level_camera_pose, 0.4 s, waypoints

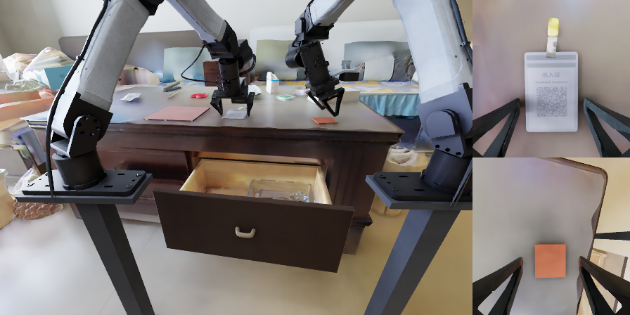R 284 181 672, 43 91 0, 5 -2 -100, 85. L -12 210 766, 7 91 40, 98 1 -20, 97. Camera 225, -1 46 89, 100 3 0
R571545418543591500505498400085 L497553442507591540598501480097

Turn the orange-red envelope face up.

R571546418542591501505498400084 L497548441507591540598501480098
